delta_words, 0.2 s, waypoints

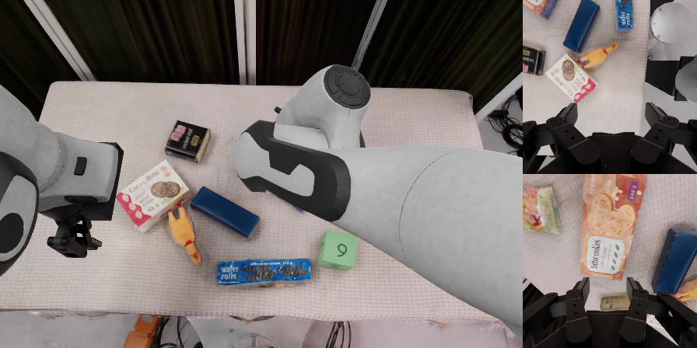R 38 705 346, -26 95 18, -44 5 -90, 48. L -238 546 153, 3 100 -1, -2 -1 -100, 85. Camera 852, 2 93 38, 100 -2 0

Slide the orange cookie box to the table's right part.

R left 32 down 26 away 29 cw 3 tipleft 3 close 1
